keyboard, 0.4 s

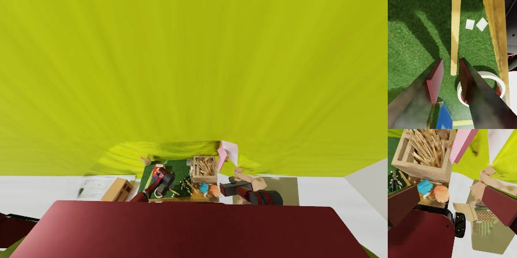R 232 751 274, -8 85 52, 99 0 16, 92. L -190 938 311, 3 100 2, -41 3 -91, 22. Base. Camera 965, 1 68 73, 100 -1 0

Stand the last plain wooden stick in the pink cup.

L> a6 f3 k1 e1 j2
